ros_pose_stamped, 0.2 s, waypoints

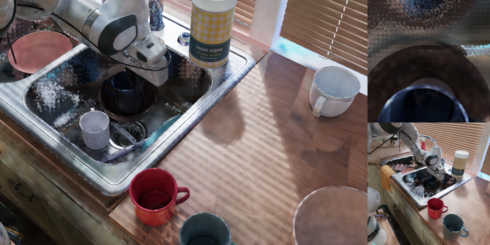R 604 178 -84, 0 5 -100, -2 -100 -5, 7. Camera 75 -394 716, 50 38 -78, 61 -79 0
pose: {position: {x: 0.6040, y: 0.1778, z: -0.0843}, orientation: {x: -1.000, y: 0.012, z: 0.002, w: 0.023}}
gripper: {position: 0.0067}

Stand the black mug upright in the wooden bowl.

pose: {position: {x: 0.6027, y: 0.1793, z: -0.0887}, orientation: {x: -0.999, y: 0.006, z: 0.000, w: 0.036}}
gripper: {position: 0.0462}
